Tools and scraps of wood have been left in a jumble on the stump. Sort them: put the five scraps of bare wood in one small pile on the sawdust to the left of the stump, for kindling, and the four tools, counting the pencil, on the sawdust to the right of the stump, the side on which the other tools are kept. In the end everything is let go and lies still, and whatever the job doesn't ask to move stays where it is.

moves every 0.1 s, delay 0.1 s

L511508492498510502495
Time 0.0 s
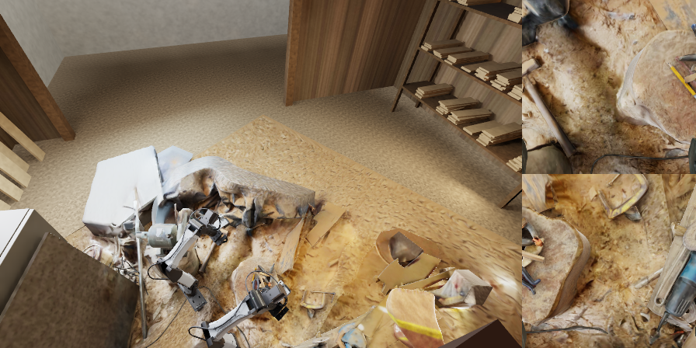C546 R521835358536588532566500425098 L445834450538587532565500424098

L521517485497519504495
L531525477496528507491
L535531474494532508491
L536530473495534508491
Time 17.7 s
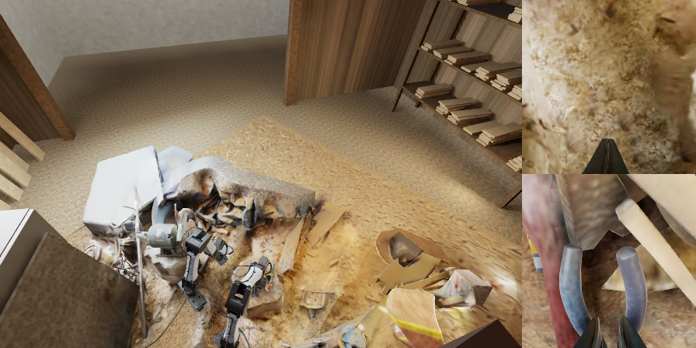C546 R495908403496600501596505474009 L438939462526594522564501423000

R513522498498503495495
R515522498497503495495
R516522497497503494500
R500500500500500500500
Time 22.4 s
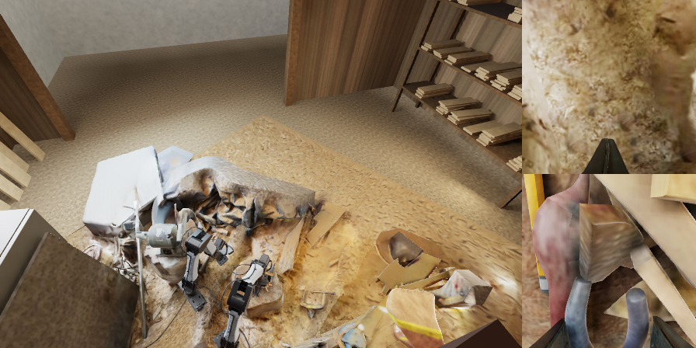C546 R496909407496600501599504484046 L438939462526594522564501423000

R498507495499501501491
R498507495499501501495
R498507495499501501495
R498498487499501501495 L500483500500502500532
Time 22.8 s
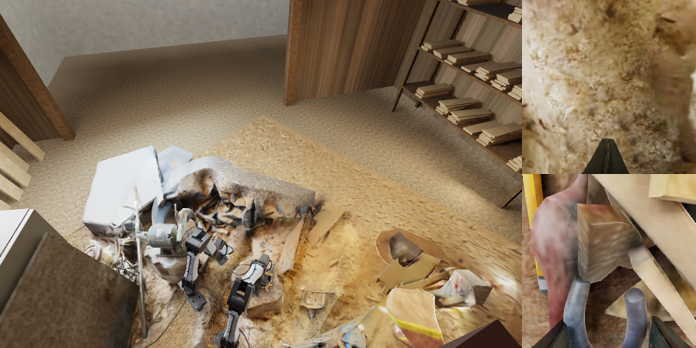C546 R496909407496600500599504484045 L438939462526594522564501423000

R497490479499501501506 L500466500500503501532
R497466479 L501440501500505501520
R496443482 L502422503500507501500
R516428483500497500500 L499416498498509502500
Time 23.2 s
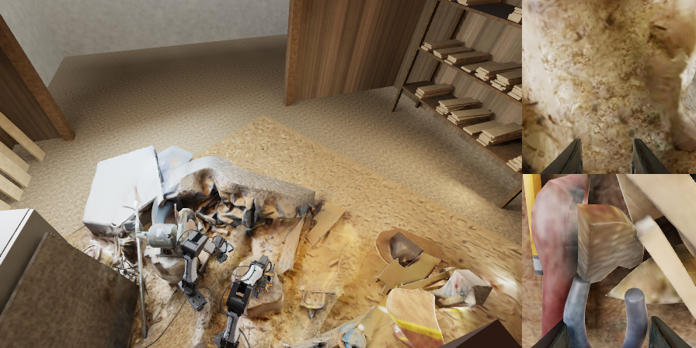C546 R494906403494600497599505484045 L439925465527593525562503422031

R535421483502495499500 L495420488494510504500
R556442470501492499500 L497427475490513507500
R565466457497488501500 L503429468488517508500
R567484451495484502500 L516437459488523510500
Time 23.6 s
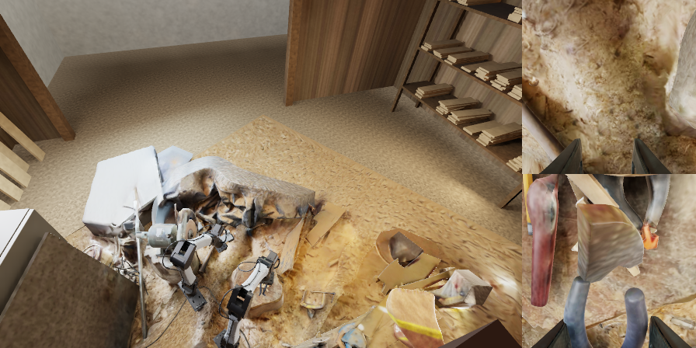C546 R511887398496600501599504487045 L441898467527593523554505416031

R567492454495482502500 L527444451489529511500
R568497459495480501500 L535462444489532512500
R568497461496479501500 L536476444491533514500
R568504462496479501500 L537492447492532515500
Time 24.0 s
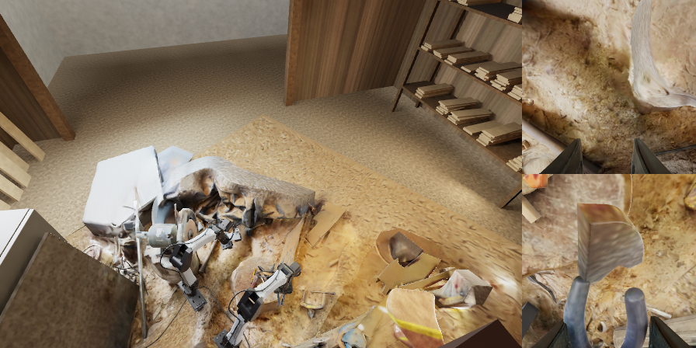C546 R536887385496600496600504499045 L457881455526596510524504403031

R567510462497479501500 L538500451494532516500
R555531466496480501500 L539501455497531515500
R544548471496481502500 L541499459499531514500
R526564481497483501500 L542499460501531513500
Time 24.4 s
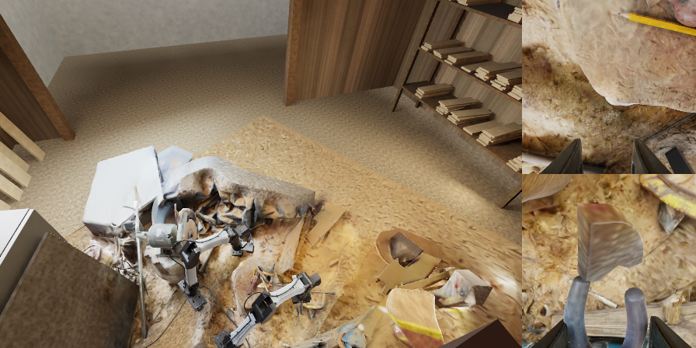C546 R555894375496600493599505512045 L472881442516599500493502400031

R518573492499486500500 L542499461502532513500
R509571499500489498500 L535507465502529512500
R509566502501492497500 L528514470503526511500
R510553503501494496500 L511523482502518510500
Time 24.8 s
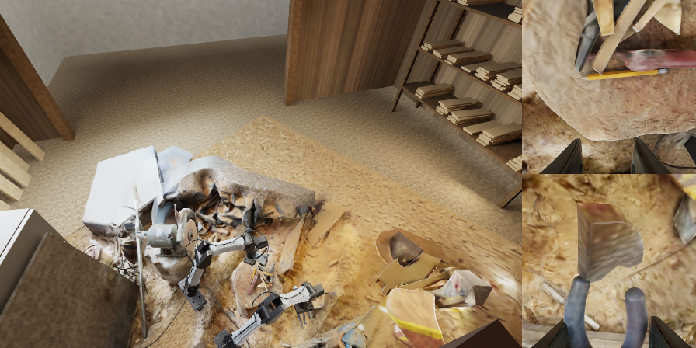C546 R558919370493599489596510525045 L492883428506600500458502409031

R510542504502495495500 L501526491501511507500
R508524503502497496500 L496517499501505505500
R505511501501498497500 L495509501500503503500
R503502501 L496505502
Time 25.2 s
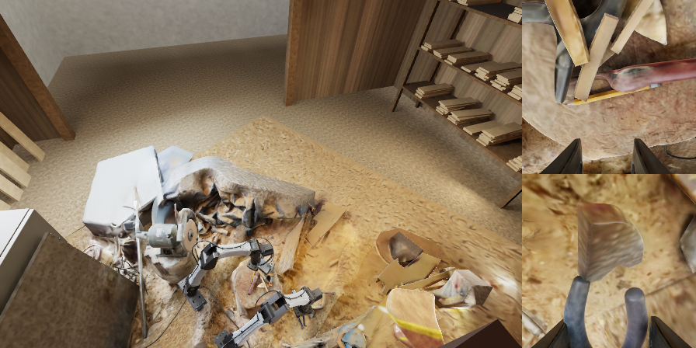C546 R560930371496599490596506528045 L494889425501600501450501413031

L495503501
L495503501
R498500498 L495503500
R497500498 L495503500
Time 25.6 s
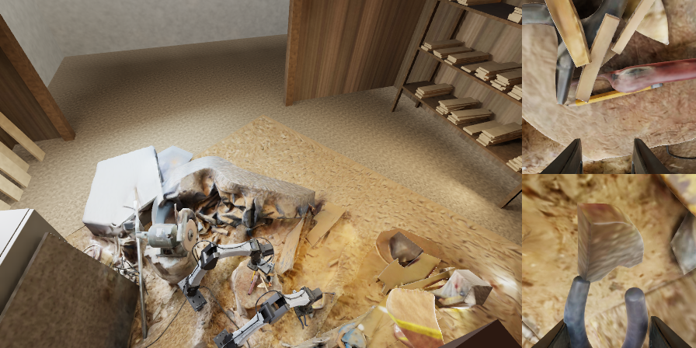C546 R561930371498600491596505529045 L494889425501600501449501414031

R497500498 L495503500
R497500498 L495503501
R498500499 L495503501
R498499499 L495503500
R498500499 L495503500
R498500499 L495503501
R496514498 L504504489500511502496
R495529498 L512505477500521502495
R494542498499499502500 L519506468500530502500
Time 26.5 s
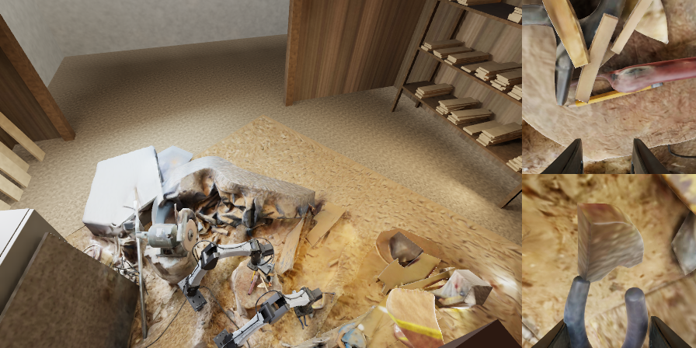C546 R561931371498600490596505529045 L494890424501600501446501416029

R495550499 L524503461500535502500
R498544500 L523503462500536502500
R500535501 L520504465500536503500
R502522502 L510524476500527504500
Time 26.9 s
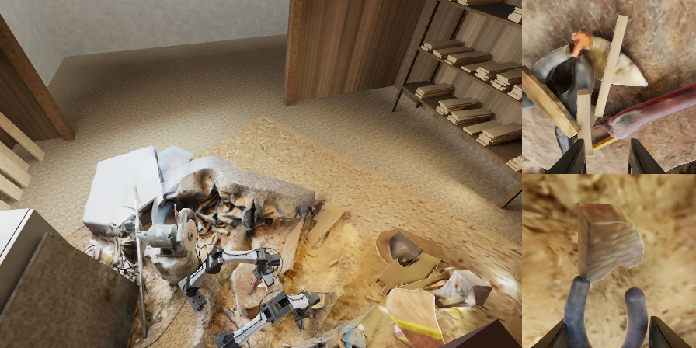C546 R558947370495599489595508529045 L505892411502600501419502442027

R503515502 L502542486500519504500
R502509502 L496549496500510504500
R502509501 L497549501500505502500
R502508501 L502535502
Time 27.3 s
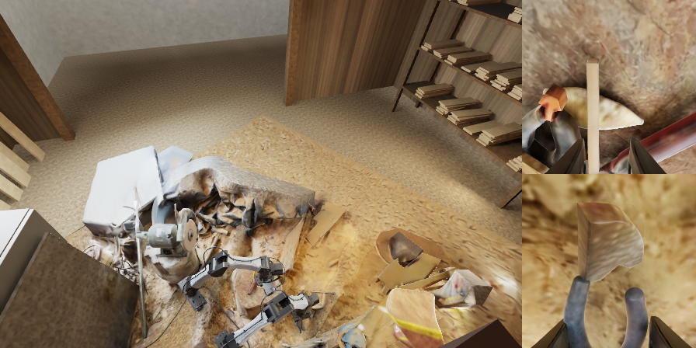C546 R558949370496599488595508530045 L504905406497600501411497455027

R502508501 L503524502
R502508501 L503517502
R502508501 L500521501
R502508501 L497517501
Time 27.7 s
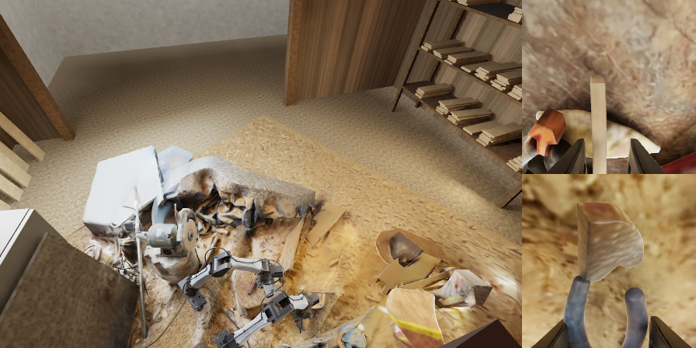C546 R558949370496599488595508530045 L506911407499600502410500456027

R502508501 L497510501
R501507500501501500514 L497507501500501501495
R501506500501501500514 L497507501500501501495
R501505501501501500510 L496507500499501502491
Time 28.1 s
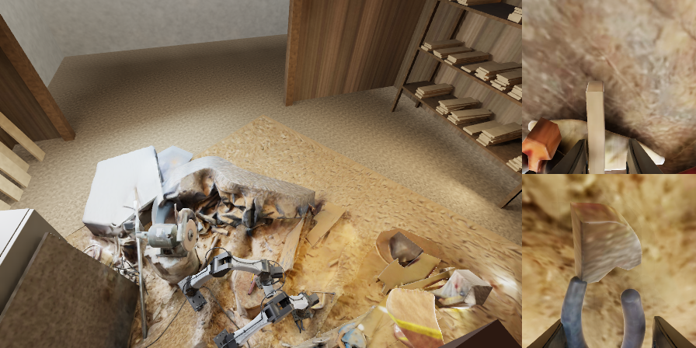C546 R559951370496599488595507530058 L506911407500600502410501456023

R501498501 L495507500499501502491
R502494502 L494507499499501503491
R500494501 L492507499499501504493
R499494500 L492507499499500504494
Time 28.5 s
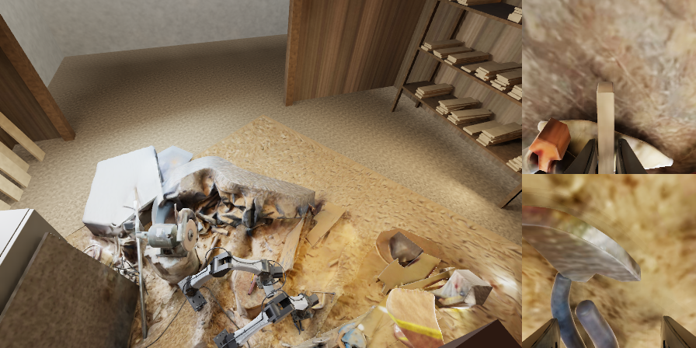C546 R559952371498599489595505530058 L507911407502600503410502456011

R498494499 L492507499499500504495
R498494499 L492507499499500504495
R497494499 L492507499499500504495
R497494499 L492507500499500504495
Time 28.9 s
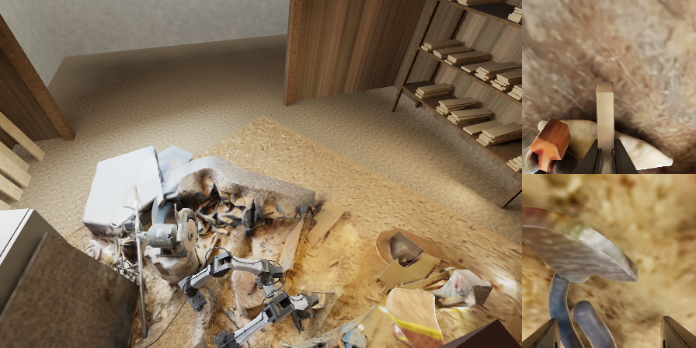C546 R560952371498599489595505530058 L507911407501600503410502456007

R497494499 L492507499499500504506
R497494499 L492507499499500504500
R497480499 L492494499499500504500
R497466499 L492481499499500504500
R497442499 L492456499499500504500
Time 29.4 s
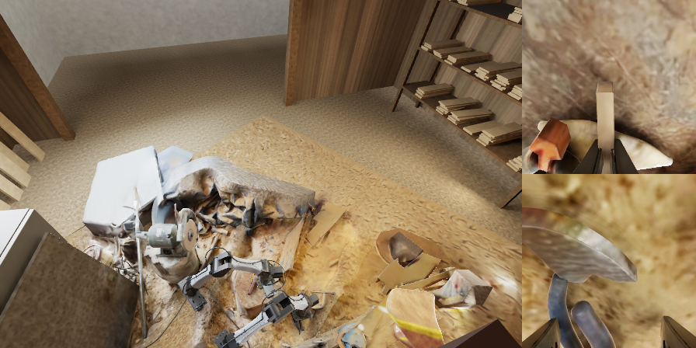C546 R559952371497599489595506530058 L506911407500600502410501456007

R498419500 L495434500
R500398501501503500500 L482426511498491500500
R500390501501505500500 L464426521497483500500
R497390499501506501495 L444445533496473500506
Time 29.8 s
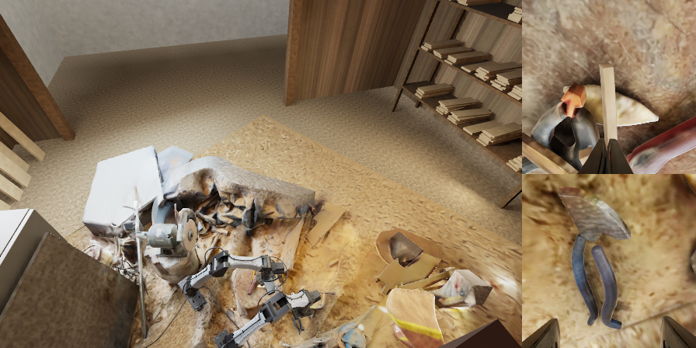C546 R561931372499599490595504530058 L505896410499600502412500452003

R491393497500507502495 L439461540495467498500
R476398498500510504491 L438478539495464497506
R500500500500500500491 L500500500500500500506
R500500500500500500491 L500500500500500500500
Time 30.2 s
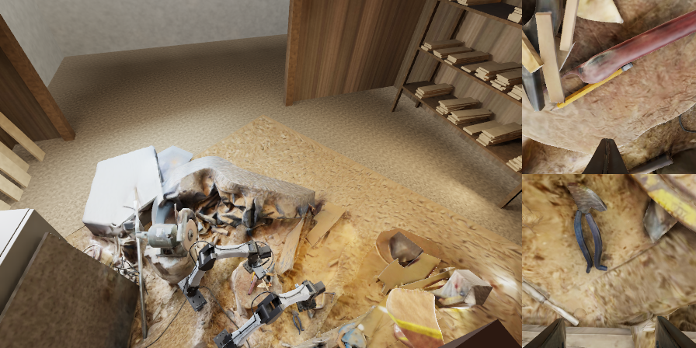C546 R563908373502600491597500525050 L487888422496600499429496429000

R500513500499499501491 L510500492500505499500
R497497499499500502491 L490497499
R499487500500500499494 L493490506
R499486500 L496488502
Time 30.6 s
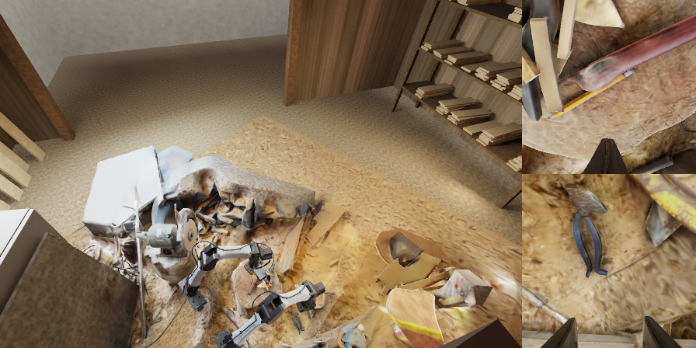C546 R563913373501600491597502526037 L489891421495600499427495431000

R499487499 L497488499
R499487500 L497488498
R499487499 L497488498
R499487499 L509485489500503497527
R499487500 L520481480501507496527
R499487500 L536477468501511495516
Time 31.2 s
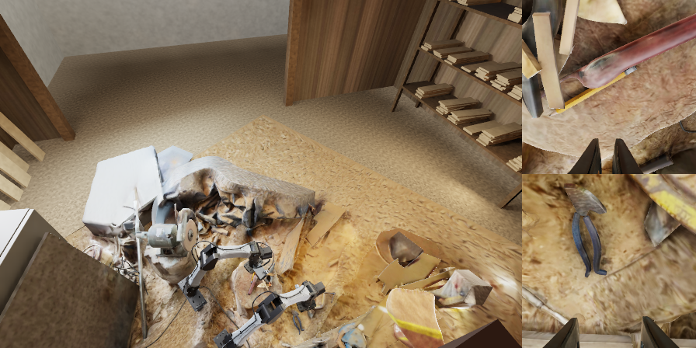C546 R564913373501600491597501526036 L491890420496600499426496432026

R499487500 L545478460501514496500
R499487499 L540491462500513498500
R499487500 L531501467500511500500
R499487500 L515512480500507502500
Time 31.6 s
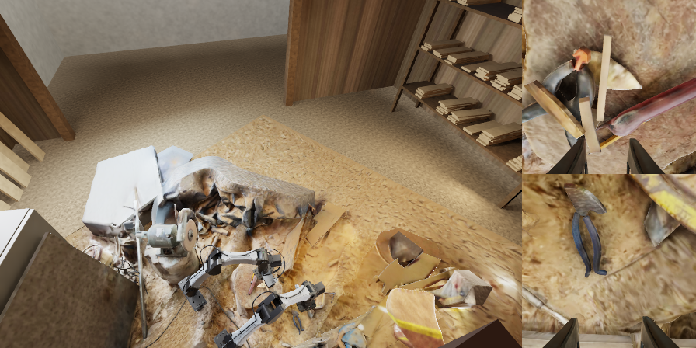C546 R564913373501600491597501526036 L507887407502600500417502444026

R499487500 L507516490500504501500
R499487499 L501509497
R499487500 L501503499
R499487499 L503497500
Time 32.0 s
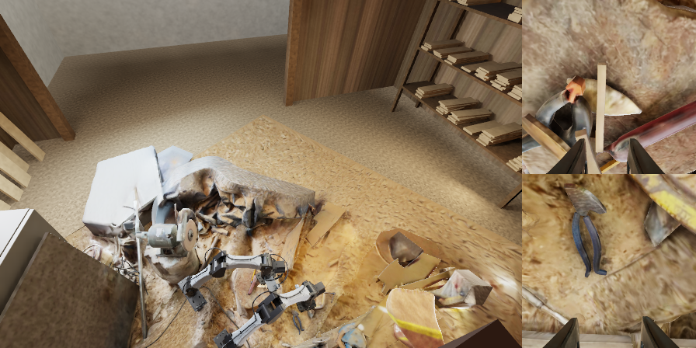C546 R564913373501600491597501526036 L508892405499600500416499446026

R499487500 L502496500
R499487500 L502495500
R499487499 L501496499
R499487500 L501496499
R499487499 L501496499
R499487499 L501496499
R499487499 L500496499
R499487500 L501496499
R499487499 L500496499
R499487500 L500495500
R499487500 L500506497
R499487499 L499517495500502499500
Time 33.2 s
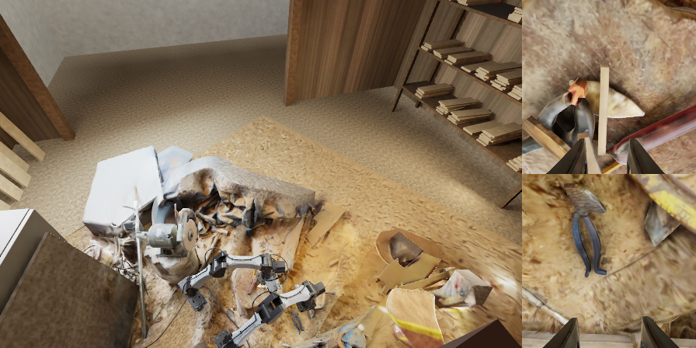C546 R564913373501600491597501526036 L508892405500600500416500446026

R499487500 L499525494
R499487500 L502524492500503497500
R499487500 L506518493500503495500
R498487500 L507514494500502495500
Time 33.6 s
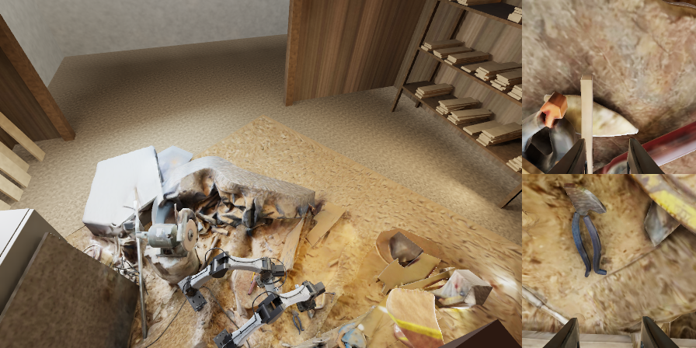C546 R564913373501600491597501526036 L506903403496600500415497448026

R499487500 L508505496500502495500
R499488500 L507500497500501496500
R499488500 L505497498500501497500
R499488500 L503497498
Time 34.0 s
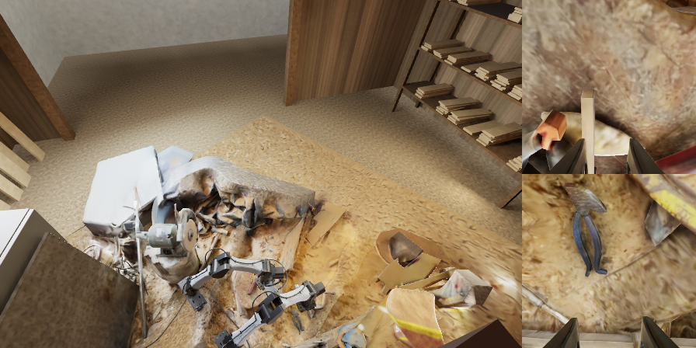C546 R563913373501600491597502526036 L507905403499600500415499448026

R499488500 L502497498
R499488500 L502497498
R499488500 L501497498
R499488500 L501497498
R499488500 L501497497
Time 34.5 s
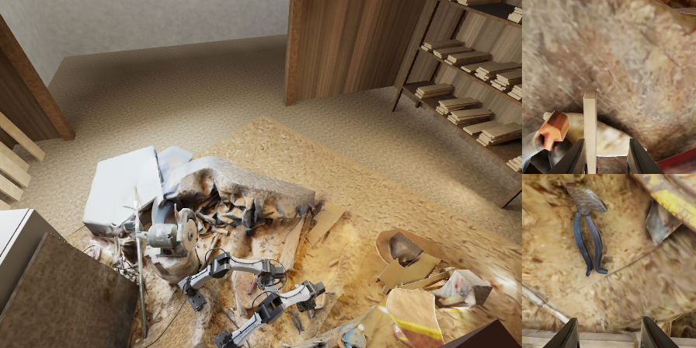C546 R563913373500600490597502526036 L507905403499600500415500448026

R500489501 L501497497
R501491501 L501497498
R501494501 L501497498
R500496501 L501497498
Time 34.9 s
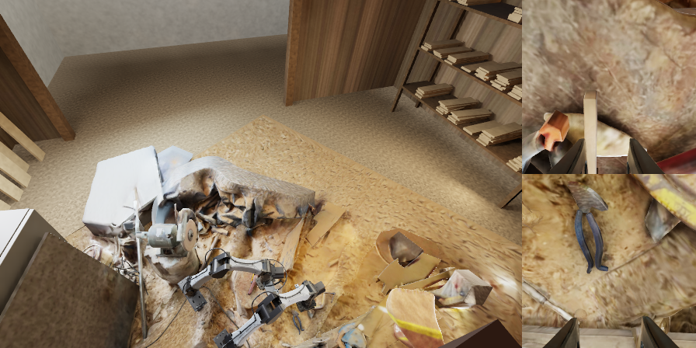C546 R563911373501600490597502526036 L507905403499600500415500448026

R500496501 L501497498
R501496501 L501497498
R501496501 L501497498
R501496501 L501497498
R500496501 L501497498
R500497501 L501497498
R500497501 L501497498
R500497501 L501497499
R500497501 L500497500
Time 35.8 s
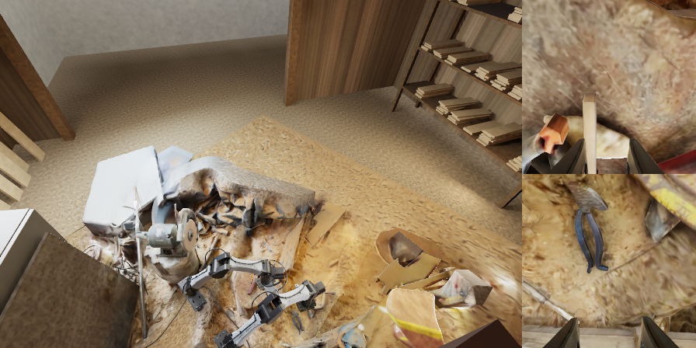C546 R563911373501600490597502526036 L507905402500600500414500449026

R500497501 L500497500
R500497501 L500497500
L500497500
L500497500
L501497500
